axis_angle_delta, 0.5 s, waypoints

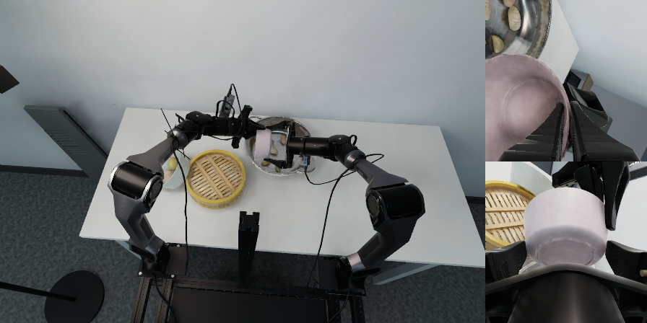R 351 -29 212, 28 87 -41, 81 1 59, 98. L 376 6 257, 34 -85 -41, 42 -26 87, 5. Camera -188 26 981, 52 3 -86, 8 -100 1

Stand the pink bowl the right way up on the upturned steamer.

right position: -2.2 -2.8 -0.1; rotation: -0.63 -0.59 0.51 17.2; gripper: 9.3
left position: -2.2 2.1 -1.5; rotation: 0.60 -0.70 -0.38 19.3; gripper: 0.0
